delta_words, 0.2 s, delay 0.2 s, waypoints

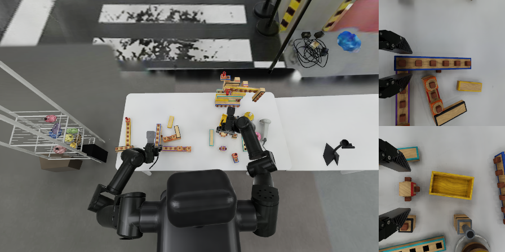R 243 1292 460, 3 99 16, 98 0 -19, 75. L -236 1273 353, 1 89 46, 100 1 -3, 41. Camera 1337, -1 93 37, 100 1 0

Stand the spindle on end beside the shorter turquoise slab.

R left 1 tipaway 0 open 1 L left 1 down 1 near 3 tipnear 1 tipright 1 open 3
